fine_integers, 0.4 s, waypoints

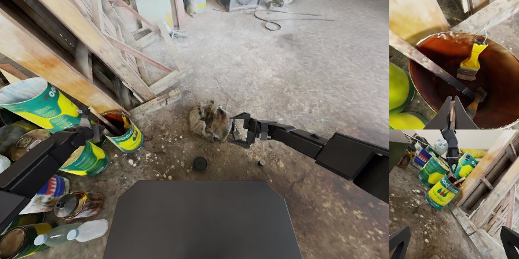R 497 -131 299, 0 100 0, 71 0 70, 99. L 534 459 253, 71 -3 -70, -9 -99 -5, 3. Base. Camera 217 26 785, 50 0 -86, 0 -100 0
49673,-13148,29946,-7348,-17537,-17512,9865,53423,45932,25279,-28833,1582,-12061,333,0,0,0

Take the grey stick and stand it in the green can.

49640,-13099,29933,-7302,-17449,-17520,10000,53402,45859,24456,-28833,1582,-12061,7,0,0,-4
